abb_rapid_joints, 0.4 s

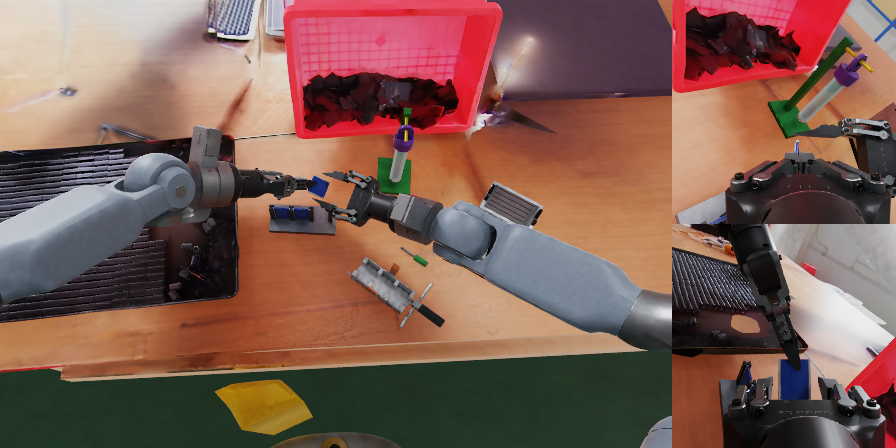R joints 6 42 -62 91 44 1 -6, 602 -2 126, 54 75 -39, 83 -40 39, 50. L joints -31 -47 84 -82 -117 22 15, 605 15 140, 31 -76 -57, -56 -63 53, 3. Camera 155 0 901, 43 -3 -90, -5 -100 1
T_ROB_R: MoveAbsJ [5.7,42.4,-61.5,91.3,44.1,0.9,-6.2], vmax, fine, tool0;
T_ROB_R: g_MoveTo 49.8;
T_ROB_L: MoveAbsJ [-31.1,-47.3,84.2,-82.3,-116.7,22.4,15.5], vmax, fine, tool0;
T_ROB_L: g_MoveTo 2.7;

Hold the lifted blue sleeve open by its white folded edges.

T_ROB_R: MoveAbsJ [5.6,42.5,-61.5,91.3,44.2,0.8,-6.1], vmax, fine, tool0;
T_ROB_R: g_MoveTo 8.0;
T_ROB_L: g_MoveTo 0.0;
